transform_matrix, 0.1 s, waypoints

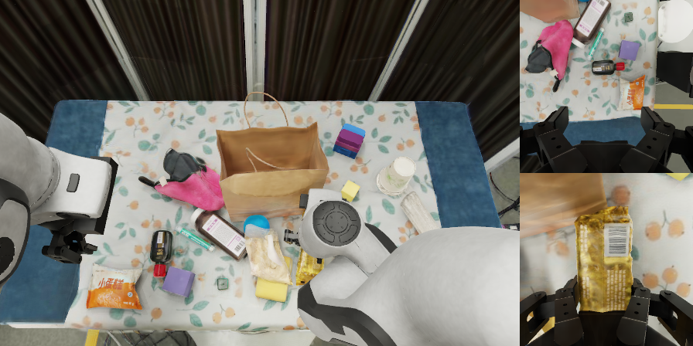R 390 -123 29, 13 -1 -99, -7 -100 0, 49. L 342 251 318, 5 1 -100, -100 0 -5, 82. Camera 200 -25 860, 40 4 -92, 6 -100 -2
right matrix: 0.989 -0.074 0.131 0.390 -0.073 -0.997 -0.008 -0.123 0.131 -0.001 -0.991 0.029; gripper: 0.049
left matrix: -0.003 -0.999 0.049 0.342 -1.000 0.003 0.010 0.251 -0.010 -0.049 -0.999 0.318; gripper: 0.082

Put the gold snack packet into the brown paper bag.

right matrix: 0.988 -0.080 0.131 0.374 -0.080 -0.997 -0.011 -0.133 0.132 0.000 -0.991 0.068
left matrix: -0.009 -0.999 0.046 0.357 -1.000 0.010 0.010 0.225 -0.011 -0.046 -0.999 0.331; gripper: 0.076
